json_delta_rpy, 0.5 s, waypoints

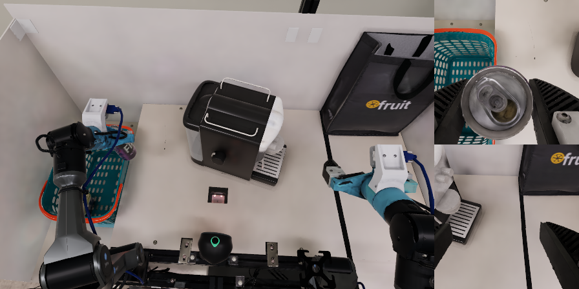R 206 -291 493, 79 -2 -62, 1 -100 5, 93. L 316 345 393, 56 0 -83, 0 -100 0, 56. Camera -93 28 1072, 51 2 -86, 5 -100 1

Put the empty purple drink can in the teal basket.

{"right": {"position": {"x": 0.0, "y": -0.2, "z": 0.0}}, "left": {"position": {"x": 23.2, "y": 143.0, "z": -28.7}, "rotation": {"roll": -0.3, "pitch": 1.6, "yaw": 5.9}, "grip": 0.53}}
